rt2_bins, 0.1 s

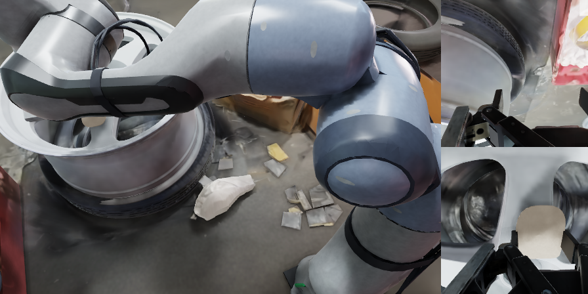R 504 117 385, 21 -1 -98, 13 99 1, 54. L 352 356 402, 49 0 -87, 2 100 2, 88. Camera -2 3 884, 51 -20 -84, -38 -93 0

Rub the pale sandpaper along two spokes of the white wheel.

0 124 129 127 128 133 128 216 128 128 128 128 128 128 0
